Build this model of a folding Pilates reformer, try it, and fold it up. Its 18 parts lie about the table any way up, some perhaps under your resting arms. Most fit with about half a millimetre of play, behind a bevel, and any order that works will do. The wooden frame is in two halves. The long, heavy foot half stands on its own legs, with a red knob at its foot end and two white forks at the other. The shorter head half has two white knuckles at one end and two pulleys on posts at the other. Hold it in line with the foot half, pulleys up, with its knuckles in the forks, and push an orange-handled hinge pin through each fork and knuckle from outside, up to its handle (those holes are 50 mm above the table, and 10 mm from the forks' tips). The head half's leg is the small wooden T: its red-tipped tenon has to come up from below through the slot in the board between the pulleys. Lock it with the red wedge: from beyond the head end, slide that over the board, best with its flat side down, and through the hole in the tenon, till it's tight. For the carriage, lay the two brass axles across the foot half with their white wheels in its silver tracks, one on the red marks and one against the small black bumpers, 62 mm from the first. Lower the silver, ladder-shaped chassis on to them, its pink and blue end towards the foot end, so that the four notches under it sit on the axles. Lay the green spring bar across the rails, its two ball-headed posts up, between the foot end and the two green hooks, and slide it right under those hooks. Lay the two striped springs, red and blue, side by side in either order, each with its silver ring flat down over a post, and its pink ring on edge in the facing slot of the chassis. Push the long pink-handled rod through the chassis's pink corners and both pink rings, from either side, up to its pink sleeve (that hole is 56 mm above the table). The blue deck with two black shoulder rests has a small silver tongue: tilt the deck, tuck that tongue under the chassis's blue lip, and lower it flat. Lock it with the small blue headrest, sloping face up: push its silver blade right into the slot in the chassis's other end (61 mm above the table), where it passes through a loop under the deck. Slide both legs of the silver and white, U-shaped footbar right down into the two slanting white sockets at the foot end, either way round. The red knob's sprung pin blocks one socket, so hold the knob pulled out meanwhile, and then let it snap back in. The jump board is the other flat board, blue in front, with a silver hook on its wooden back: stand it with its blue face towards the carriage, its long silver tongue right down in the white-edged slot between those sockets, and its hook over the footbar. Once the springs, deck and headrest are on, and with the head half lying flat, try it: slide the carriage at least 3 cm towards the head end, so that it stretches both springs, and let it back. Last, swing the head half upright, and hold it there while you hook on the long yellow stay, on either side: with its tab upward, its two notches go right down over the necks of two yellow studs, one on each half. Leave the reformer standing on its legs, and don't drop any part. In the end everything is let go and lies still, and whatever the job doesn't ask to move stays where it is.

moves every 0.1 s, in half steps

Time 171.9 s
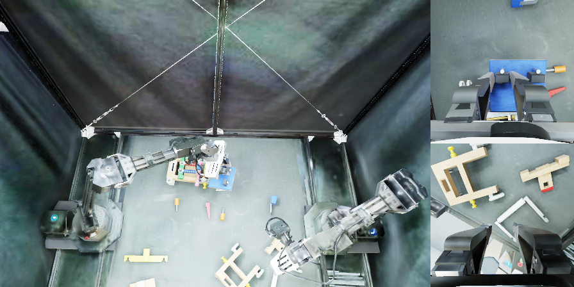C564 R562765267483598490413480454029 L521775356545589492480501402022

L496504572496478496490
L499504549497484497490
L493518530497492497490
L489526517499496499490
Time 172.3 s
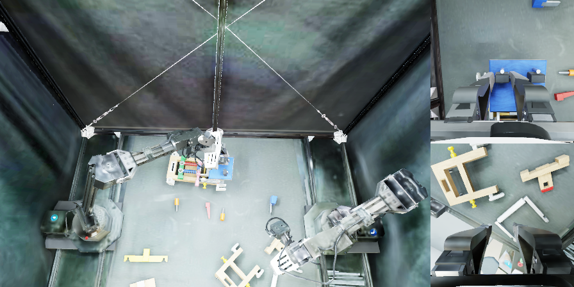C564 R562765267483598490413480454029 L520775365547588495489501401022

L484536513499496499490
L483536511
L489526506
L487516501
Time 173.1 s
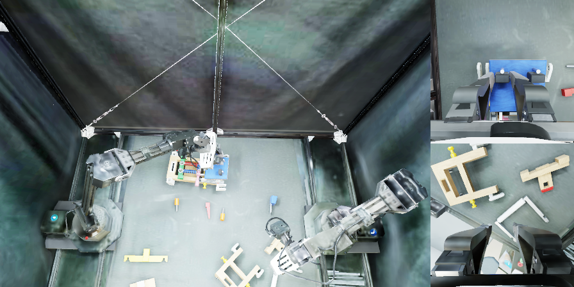C564 R562765267483598490413480454029 L515781368547588496491500400022

L483498497
L492496497
L494496497
L497496494
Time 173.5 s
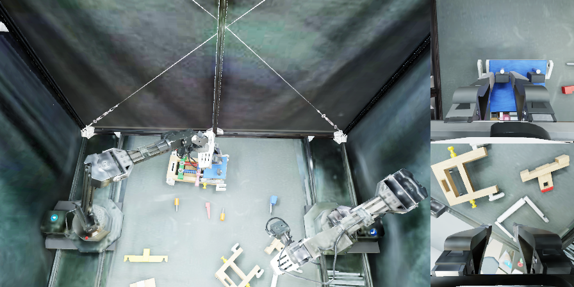C564 R562765267483598490413480454029 L514781368547588496491500400022

L497496494
L497498494
L500498497
hold
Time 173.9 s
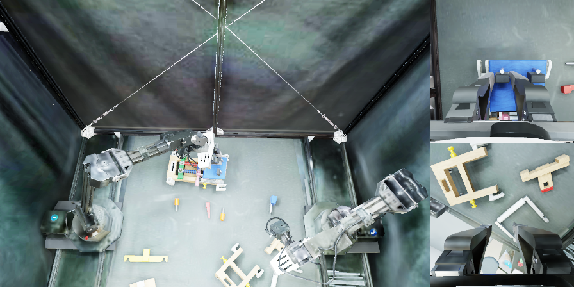C564 R562765267483598490413480454029 L514781368548588495491500400022

hold
L501496499
L501498496
L497500497
L493500499
L489502500500500503490
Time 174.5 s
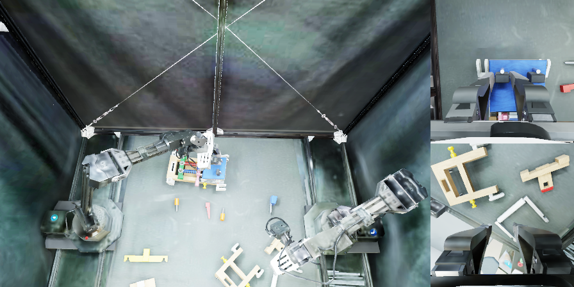C564 R562765267483598490413480454029 L513781367548588495490500400022

L489504500
L490506501
L493506501
L493506501
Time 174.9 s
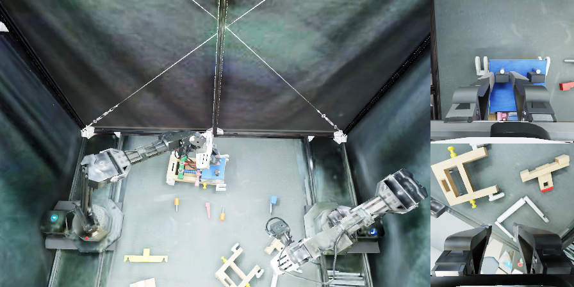C564 R562765267483598490413480454029 L512781367547588495490500400022

L494508503500500503490
L492508503
L492508503499498504490
L490508504
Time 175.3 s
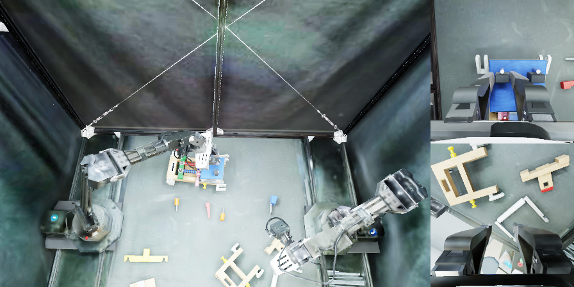C564 R562765267483598490413480454029 L511781367547588496490500400022

L492506503500500506490
L493508501500500508490
L496510501500498511490
L501510501500498511490
